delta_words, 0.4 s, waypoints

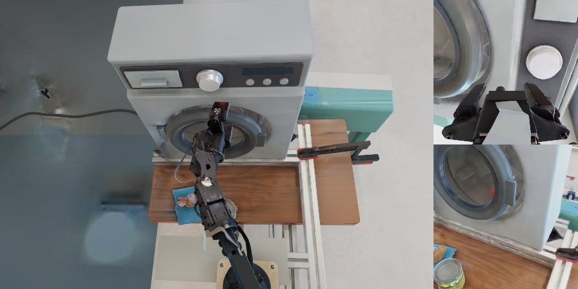R -31 537 303, 19 26 95, -5 -96 27, 48. Camera 923, -8 91 41, 100 9 0

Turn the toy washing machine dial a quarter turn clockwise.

R left 22 up 34 away 14 tipaway 9 ccw 12 tipright 34 open 1
